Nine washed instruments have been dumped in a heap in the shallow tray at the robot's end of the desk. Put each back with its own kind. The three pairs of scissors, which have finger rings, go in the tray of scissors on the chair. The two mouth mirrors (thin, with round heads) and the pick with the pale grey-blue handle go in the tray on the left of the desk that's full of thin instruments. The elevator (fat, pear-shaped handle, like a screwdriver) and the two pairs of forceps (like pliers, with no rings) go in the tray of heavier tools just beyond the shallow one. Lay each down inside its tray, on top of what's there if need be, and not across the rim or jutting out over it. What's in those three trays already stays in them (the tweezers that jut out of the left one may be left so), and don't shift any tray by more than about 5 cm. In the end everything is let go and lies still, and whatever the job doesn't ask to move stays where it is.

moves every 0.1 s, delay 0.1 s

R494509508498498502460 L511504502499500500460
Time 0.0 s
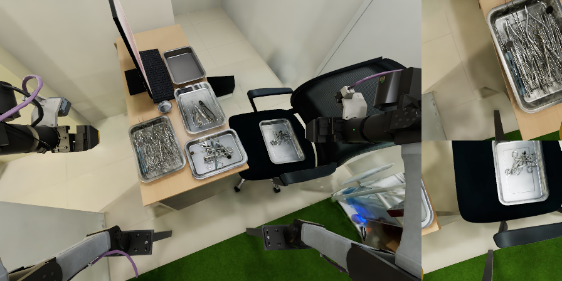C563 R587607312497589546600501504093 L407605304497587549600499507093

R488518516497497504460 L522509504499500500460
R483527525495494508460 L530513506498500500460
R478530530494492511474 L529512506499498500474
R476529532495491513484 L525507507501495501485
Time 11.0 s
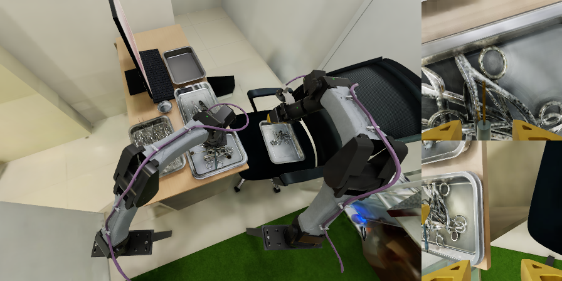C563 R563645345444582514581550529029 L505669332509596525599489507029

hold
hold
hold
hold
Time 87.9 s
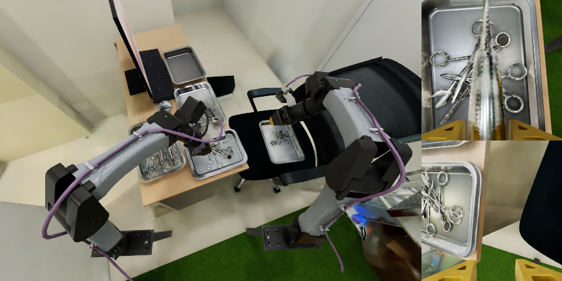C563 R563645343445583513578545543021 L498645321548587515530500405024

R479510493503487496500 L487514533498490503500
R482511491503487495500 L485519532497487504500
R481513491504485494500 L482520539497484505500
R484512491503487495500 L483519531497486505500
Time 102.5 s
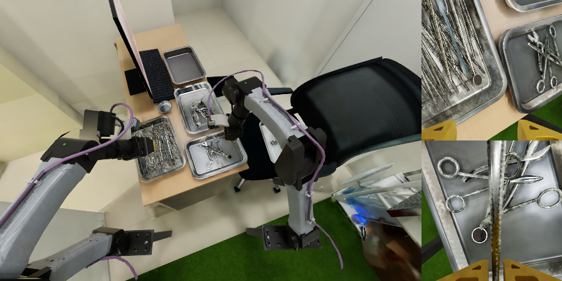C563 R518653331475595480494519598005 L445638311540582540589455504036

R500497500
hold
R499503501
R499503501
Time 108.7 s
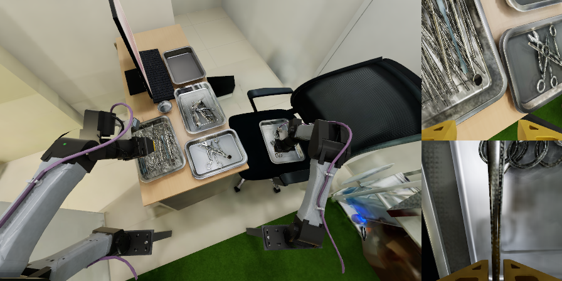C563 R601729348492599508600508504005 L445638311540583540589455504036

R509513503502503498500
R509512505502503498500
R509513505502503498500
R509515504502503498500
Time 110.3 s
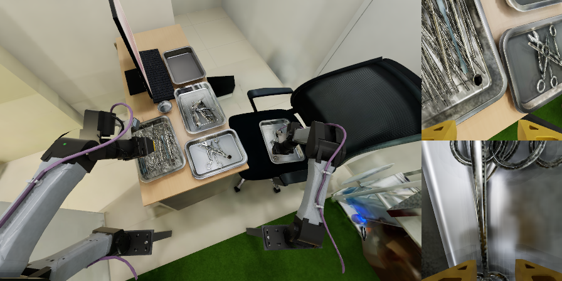C563 R603735348494599510600505501021 L445638311540583540589455504036

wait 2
R500490500
R500481500
R500461499
R500440500500498501500
R498419499500497502500
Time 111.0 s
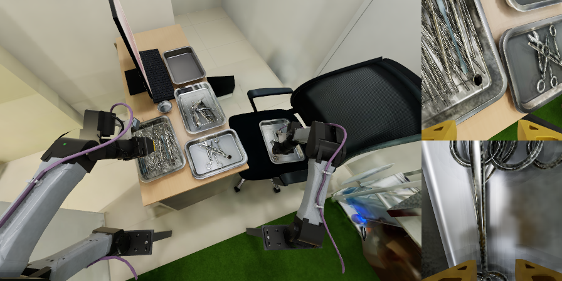C563 R603733348494599510600505501021 L445638311540583540589455504036

R497408499500495502500
R490409493499493503500
R482415484496492505500
R472421478494491506500
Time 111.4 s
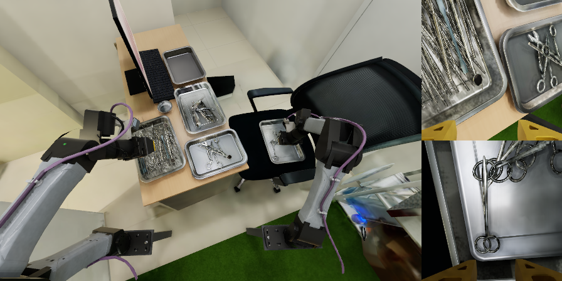C563 R604708353496599514600504503021 L445638311540583540589455504036

R465422477493490507500
R453423479495488508500
R459442485497490507500
R454442484498490507500
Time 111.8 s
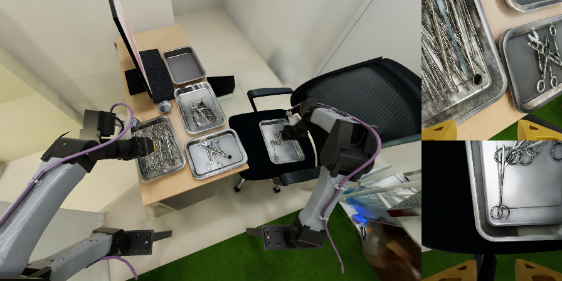C563 R598689349493599510599506508021 L445638311540583540589455504036

R448445483497491508500
R437440481498490508500
R448449486500492508500
R452456486500494507500
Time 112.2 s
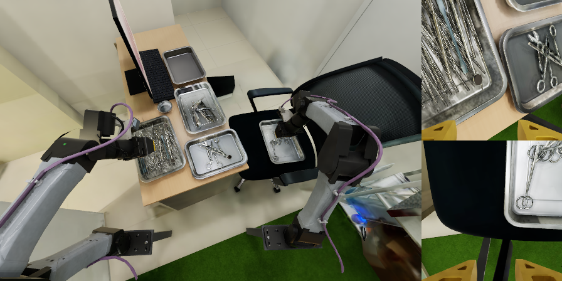C563 R585678347489599507598509518021 L445638311540583540589455504036

R457464485499496507500
R454467483498496507500
R459468485500496507500
R455467486501496507500
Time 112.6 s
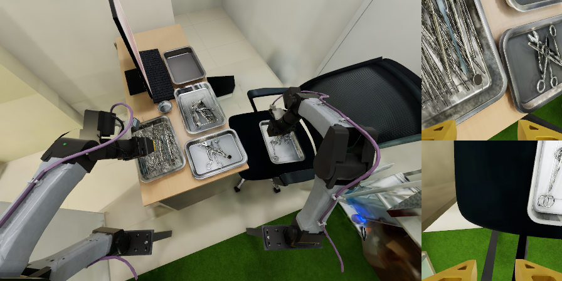C563 R572672344486599504596512523021 L445638311540583540589455504036

R454468487501497507500
R449470485501496507500
R456473486500496507500
R457474486501497507500
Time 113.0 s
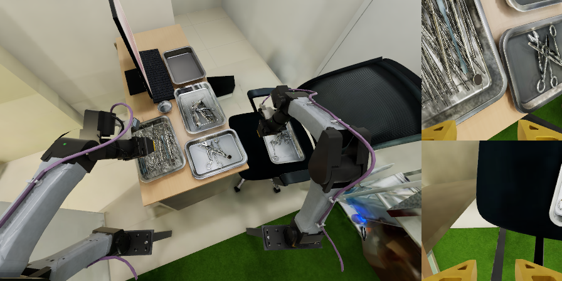C563 R559669343484599504595514527021 L445638311540583540589455504036

R456475486501497507500
R451475485501497507500
R456476486501496507500
R456476487501497507500
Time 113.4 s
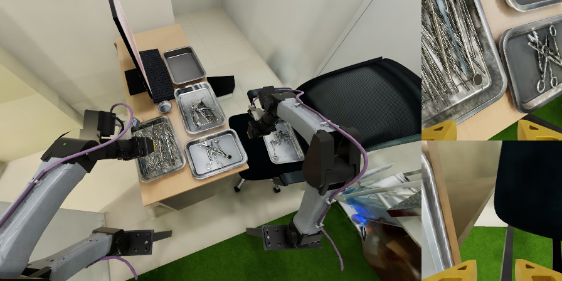C563 R548669340482598502594516531021 L445638311540583540589455504036

R456476489502497507500
R451477488502497507500
R457480488501497507500
R456482489501497507500
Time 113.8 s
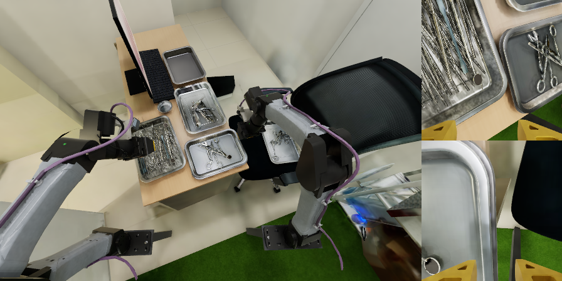C563 R538667338481598502593517533021 L445638311540583540589455504036

R458484490501498507500
R458486491501498506500
R458489489500497506500
R470492491499498505500
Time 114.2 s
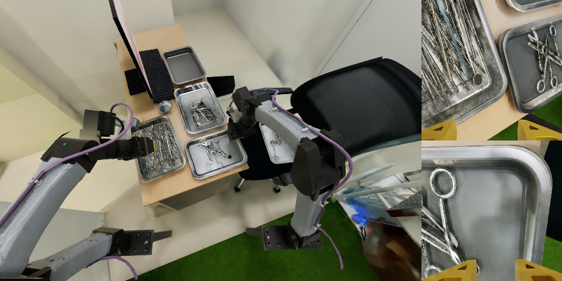C563 R527664336478598504591519536021 L445638311540583540589455504036

R476495492498499504500
R479497492497499504500
R477497492498498504500
R477496490498498504500
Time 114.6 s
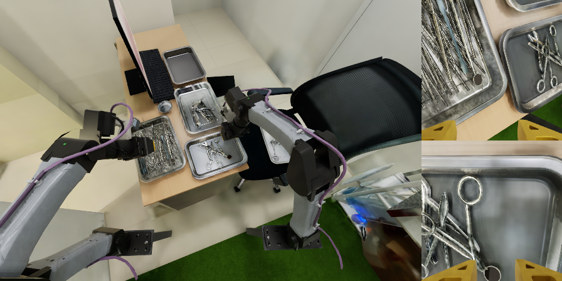C563 R521664336477597504591520536021 L445638311540583540589455504036

R480496490498498504500
R481496492498498504500
R482496493498498504500
R481496493498498504500
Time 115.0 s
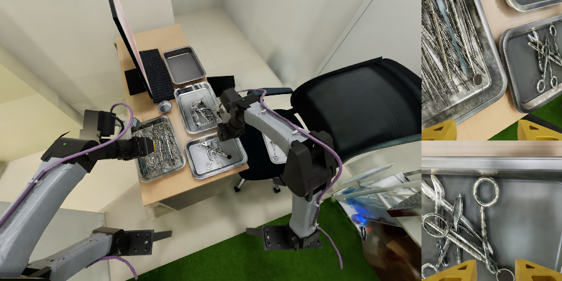C563 R517664335477597504591520536021 L445638311540583540589455504036

R483496492498498504500
R485496492498498503500
R488496492498498503500
R490496493498498503500
